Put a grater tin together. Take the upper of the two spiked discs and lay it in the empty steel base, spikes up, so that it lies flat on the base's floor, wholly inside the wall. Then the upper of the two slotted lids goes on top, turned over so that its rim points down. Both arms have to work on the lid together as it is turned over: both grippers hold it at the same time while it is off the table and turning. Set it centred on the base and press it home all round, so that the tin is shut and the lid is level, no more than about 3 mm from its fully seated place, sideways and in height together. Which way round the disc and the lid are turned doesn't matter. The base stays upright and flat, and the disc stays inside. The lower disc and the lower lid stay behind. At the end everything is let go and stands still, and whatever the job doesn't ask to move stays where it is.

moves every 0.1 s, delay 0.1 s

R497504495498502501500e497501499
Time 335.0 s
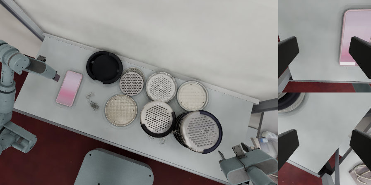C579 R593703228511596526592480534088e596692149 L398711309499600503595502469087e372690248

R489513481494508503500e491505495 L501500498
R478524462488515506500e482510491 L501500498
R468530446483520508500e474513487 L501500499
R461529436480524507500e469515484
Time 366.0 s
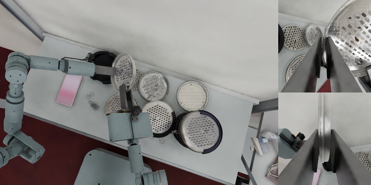C579 R486666287484510598581559507014e527701138 L476681304587550505548419466006e380695238

R492490502506500487490 L499493503506501487494
R494493501504500491490 L498497502504500492494
R494494500504500491490 L498496501503500492494
R491491500505500487490 L498492502505500487494
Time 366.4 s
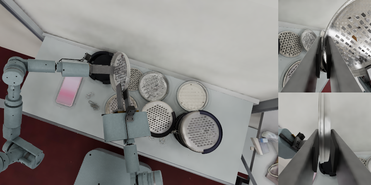C579 R484662287486505599588545510014e529702141 L476677306593535507535416459006e378697231

R494493500503500491490 L497496502503500492494
R493493500504499492490e509502509 L497496501503500492494e492504489
R490491499506499487490e512502511 L497491502505499488494e491505484
R493494499503499492490 L497497500503499492494
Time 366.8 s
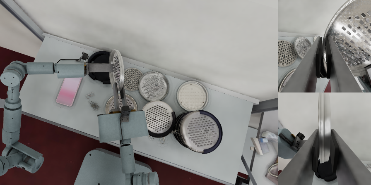C579 R481659287486501599595530514014e530702143 L474674307598519510521414453006e377699226

R493494499503499492490 L497497499503500492494
R491491499505500488490 L496492501505500489494
R494494499504500492490 L497495501503499493494
R493494499504499492490 L497495500503499493494
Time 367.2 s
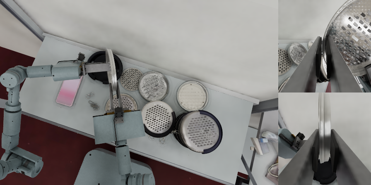C579 R478657286485498599597518515014e532702146 L473671307599507511511415449006e376701220

R490492499505499489490 L496491500505499489494e496502490
R493495499504500492490 L497495500503500492494e493502494
R493495498504499492490 L496495500503500493494
R490493498505499489490e507500508 L495490500505499489494
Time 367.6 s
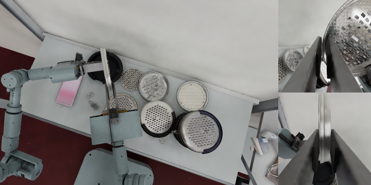C579 R475654286483494598599504517014e534702148 L471668307599493512501417444006e375701217

R493494499503500492490 L497494500503499493494
R493494499504499492490 L496494500503500493494e496501497
R489492498506499489490 L494490500506500489494e497501497
R493495498503500493490e498500500 L496495500503500493494
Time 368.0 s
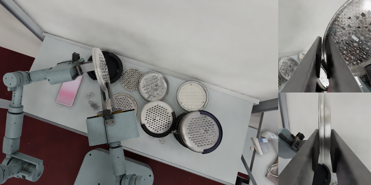C579 R471652285481490598598488517014e536702150 L469664307597478511490422439006e377702215

R493495498503500493490 L496494500503499493494
R489493497506499489490 L494490499505499489494
R493496498504499493490 L496494500504499493494e497500500
R493495498504499493490 L496493500504500493494e495500502
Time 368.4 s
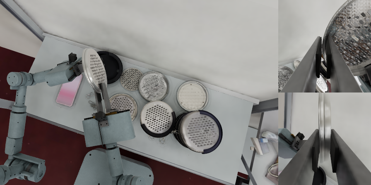C579 R468650284480487597596476517014e536702151 L468661307594467511482427434006e378702214

R489493497506499489490e497500500 L494490498506500490494
R493495499504500493490e493500496 L496493500503499493494
R493497498503500493490 L496493500503500493494
R489494497505500489490 L493490499506500489494e502499506
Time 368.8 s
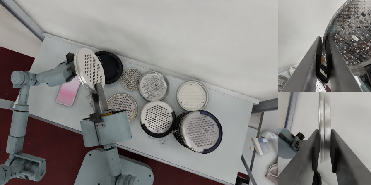C579 R464648283477483596592463516014e536702152 L465658307589455509474434430006e379701215

R493495498504500493490 L496493500504500492494e495499506
R493496498504500493490e496500498 L496493499504500493494
R489495497506500490490e497500499 L493489498506500490494
R493496498504500493490 L496493500504500493494
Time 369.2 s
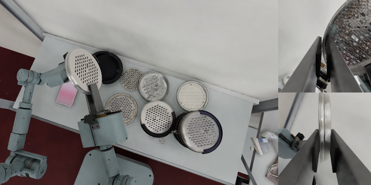C579 R461645282474479594586450512014e536702153 L463654306582443505465443425006e380701217

R493496498504500493490 L496492500504500493494
R490494497506500489490e498500500 L493489498506500490494e500498511
R493496498504500493490e495500496 L496492499504500493494e494499510
R493498498504500493490 L496493499504501493494
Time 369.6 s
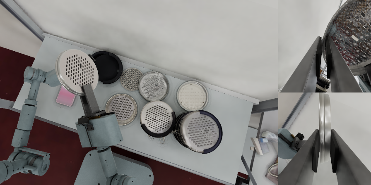C579 R458643281472476593579439508014e537702154 L461650306575434501459452422006e383700220

R490496497506500490490 L493490498506501490494
R493497498504500493490 L496493499504500493494
R493497498504501493490e494500496 L496492499504500493494
R490496497507501489490e493500496 L493489498507501489494e502494518
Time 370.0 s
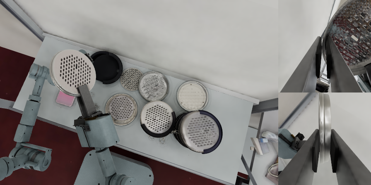C579 R454642280469473591571430504014e537702155 L458647305566425496453463420006e384698225

R493498498504501492490 L496492499505501493494e496496516
R494498498504501492490 L497492498505501493494
R490496496507502489490 L494490496507502488494
R493498498505501493490e493500495 L497492499504501492494
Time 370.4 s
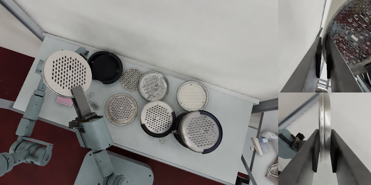C579 R450641279467470590560420496014e535702155 L455643304554417487447478418006e386696232

R493499498505501492490 L496491499505501492494e502492518
R491499497507503487490 L493490496508502487494e505487527
R494499498504502491490 L497492497505502491494
R498498499e492500493 L500496500501501498518
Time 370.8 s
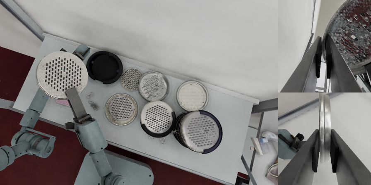C579 R448640278465468588549414488014e534702154 L454640303543412480443491418007e389692239

Re489500489 L500500500501500500518
R501500500 L500501500501500500509
R501498500 L500501500e490500504
R503493499 L499503501e488501504
